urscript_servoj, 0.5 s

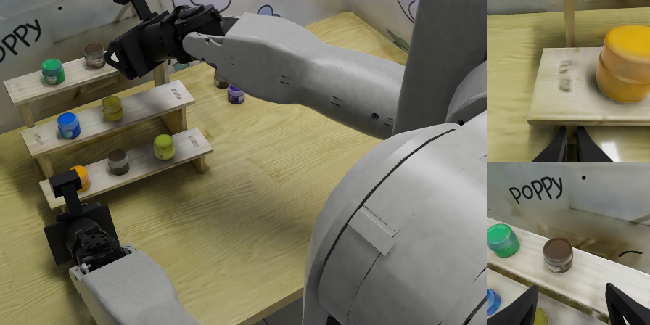R joints -26 -11 32 84 -34 -39 -23, 759 -23 224, 84 18 -51, 21 -98 -1, 58. L joints 3 5 -7 -76 2 13 5, 673 167 22, 89 -17 -42, -19 -98 0, 8. Torso joints -240. Base. Camera -99 436 909, 54 -45 -71, -64 -77 0
servoj([-0.4465, -0.1924, 0.5550, 1.4574, -0.5970, -0.6768, -0.4018]) # right
rq_move(92) # right
servoj([0.0550, 0.0789, -0.1207, -1.3203, 0.0395, 0.2288, 0.0942]) # left
rq_move(233) # left
set_torso([-0.240])
set_base([0.000, 0.000, 0.0000])

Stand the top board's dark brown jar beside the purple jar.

servoj([-0.4707, -0.1945, 0.5839, 1.4278, -0.6213, -0.6623, -0.4115]) # right
rq_move(91) # right
rq_move(255) # left
set_base([0.000, 0.000, -0.0002])
